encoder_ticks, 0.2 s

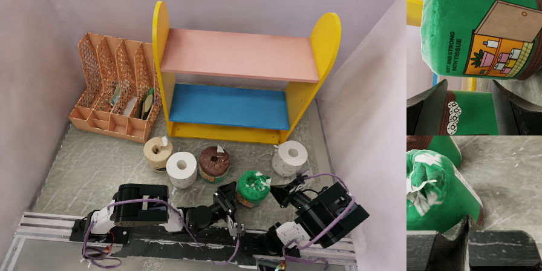R joints -54 89 30 -67 -74 -103, 190 -303 71, 69 69 -21, 60 -71 -39, 0. L joints -84 126 47 75 -28 75, 170 -166 74, 58 -81 -7, -22 -8 -97, 55. Camera -127 -50 933, 52 1 -85, 7 -100 2
1436,3061,2392,1288,1201,876,0,1090,3484,2584,2902,1726,2903,55

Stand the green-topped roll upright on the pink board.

1466,2995,2353,1310,1201,966,0,1089,3511,2614,2890,1754,2908,55
